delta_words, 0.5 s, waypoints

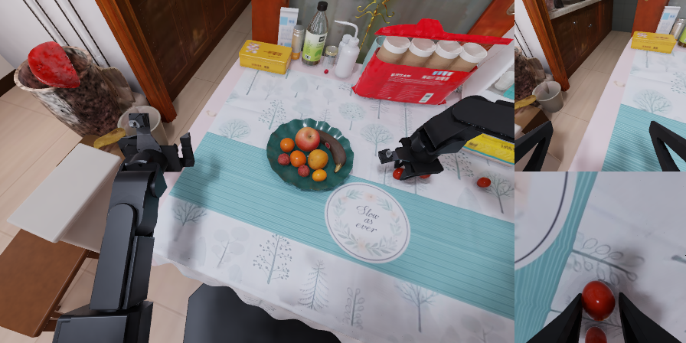R 399 546 316, 0 100 1, -8 -1 100, 36. L -213 428 341, -1 34 94, 100 0 1, 99. Base. Camera 568, 0 87 50, 100 0 0

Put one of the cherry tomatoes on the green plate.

R left 1 down 4 near 3 tipnear 1 open 1 L right 1 away 1 tipaway 0 close 1
